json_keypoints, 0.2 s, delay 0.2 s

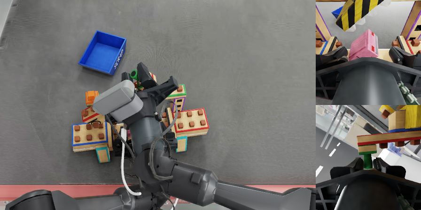R 342 13 314, 98 14 -15, -20 82 -53, 18. L 317 0 79, 89 10 -45, 11 -99 -1, 85. Camera -6 -4 840, 46 -5 -88, -4 -100 3
{"right": {"points": [225.0, -3.9, 332.2, 346.2, -2.3, 324.3, 338.6, 29.0, 304.2]}, "left": {"points": [210.4, -11.9, 133.3, 322.6, -52.0, 78.8, 310.9, 52.6, 79.5]}}

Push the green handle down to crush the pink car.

{"right": {"points": [225.0, -4.0, 332.4, 345.9, -0.9, 323.4, 339.0, 27.2, 305.4]}, "left": {"points": [210.8, -11.6, 132.3, 322.9, -52.8, 78.2, 311.3, 52.3, 77.4]}}
